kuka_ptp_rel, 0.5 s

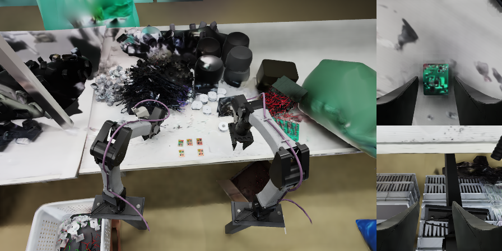R joints 19 97 83 -76 0 12, 254 -214 151, 1 1 -100, 12 -99 -1, 43. L joints -22 109 61 -20 -35 -54, 381 236 18, 50 42 -76, 64 -77 0, 46. Camera -173 14 1003, 53 0 -85, 4 -100 2

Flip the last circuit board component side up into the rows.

R: PTP_REL {A1 -0.06, A2 -0.90, A3 -0.86, A4 1.30, A5 -1.10, A6 -1.27}
R: GRIP(51.0)
L: PTP_REL {A1 0.03, A2 -0.46, A3 1.36, A4 -1.14, A5 0.28, A6 -0.12}
L: GRIP(19.6)
